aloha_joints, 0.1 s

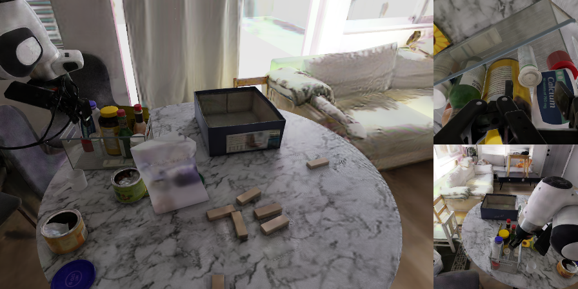R joints 10 13 11 -126 -13 154 19, 576 224 163, 25 4 -97, -21 98 -1, 45. Camera 242 -517 571, 67 48 -57, 59 -81 1
[0.178, 0.230, 0.197, -2.199, -0.233, 2.694, 0.335, 0.51]

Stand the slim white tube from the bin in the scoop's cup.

[0.198, 0.325, 0.176, -2.154, -0.283, 2.757, 0.379, 0.51]
